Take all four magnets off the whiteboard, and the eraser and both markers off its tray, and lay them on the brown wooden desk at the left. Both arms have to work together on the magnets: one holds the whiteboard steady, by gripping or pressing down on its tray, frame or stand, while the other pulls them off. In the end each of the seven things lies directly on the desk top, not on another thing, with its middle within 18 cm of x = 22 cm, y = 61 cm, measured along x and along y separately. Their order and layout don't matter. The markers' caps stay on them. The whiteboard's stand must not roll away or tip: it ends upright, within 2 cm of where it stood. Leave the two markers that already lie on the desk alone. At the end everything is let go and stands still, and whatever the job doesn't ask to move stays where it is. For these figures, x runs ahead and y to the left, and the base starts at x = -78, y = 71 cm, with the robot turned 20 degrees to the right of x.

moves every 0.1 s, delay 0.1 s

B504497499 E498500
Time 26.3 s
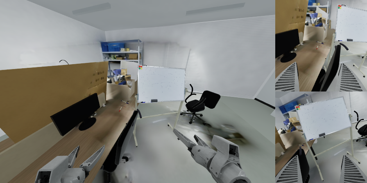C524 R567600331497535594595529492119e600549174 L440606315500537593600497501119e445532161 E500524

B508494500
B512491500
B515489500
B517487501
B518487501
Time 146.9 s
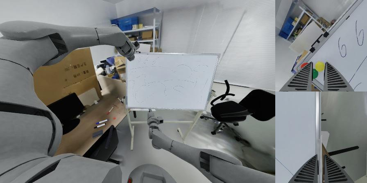C535 R519673402499536593492593464015e562610259 L481544456502537593558575469034e425493319 E512536

L501502501500500500492
L501502501500500500492
L500502500500500500484
L499501500500500500484
L499501500500500500485
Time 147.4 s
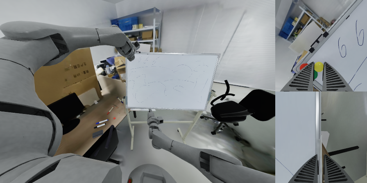C535 R519673402499536593492593464015e562610259 L481545457502537593558576469026e425493319 E512536

L500501500500500500492
L500501500500500500492
L499499496500500500492
L499497492
L499489483
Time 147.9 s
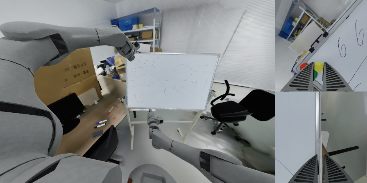C535 R519673402499536593492593464015e562610259 L481544456502536593558576469026e424493318 E512536

L499482476
L486473474
L473469473
L463466474
L460465476
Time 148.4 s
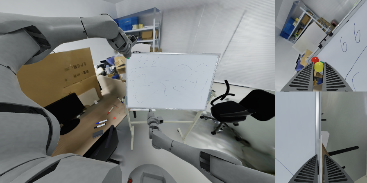C535 R519673402499536593492593464015e562610259 L475535445502537593557576469026e415490310 E512536

L457464477
L457465477
L473478486
L489491495
L498500498
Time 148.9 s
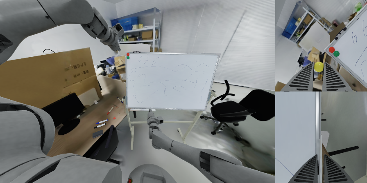C535 R519673402499536593492593464015e562610259 L459521436502536593558575469026e403489298 E512536

L499500498
L499500499
hold
hold
L498511504499499499490e501502503
L493543514494499497490e502509511
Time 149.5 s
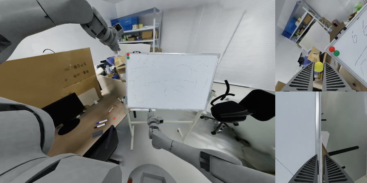C535 R519673402499536593492593464015e562610259 L458522435502537593558576469026e403490298 E512536

L487587525488499495490e503521521
L476628530484497494490e504532529
L464664522480496494490e504542532
L475607510487498496490e502529519
L467618497487498498490e500534517
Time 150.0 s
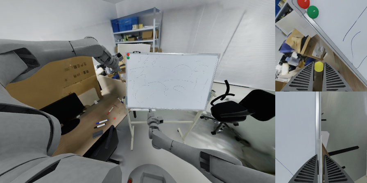C535 R519674402499536593492593464015e562610259 L446579445502559581565561454026e404504309 E512536

L449660483483499499490e500548519
L458626479486499500490e500537514
L456618465487500501490e499538509
L443643444484502503490e499548508
L453611449486501503490e499536505
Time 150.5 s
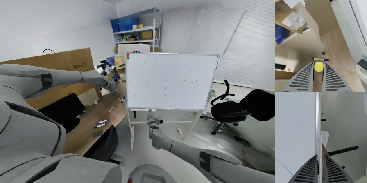C534 R519674402499536593492593464015e562610260 L426636435501575566564550442026e404519315 E512536

L459591445488502502490e498533501
L453596432487504503490e497536499
L448595420485504504490e497536496
L470554449491503502490e498522497
L488522479497501501490e499509498
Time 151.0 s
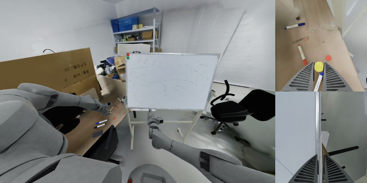C535 R518674402499536593492593464015e562610260 L403684403499588547559538429026e403537315 E512536

L498505496
hold
L502500502
L502500502
L502500502
L502499502
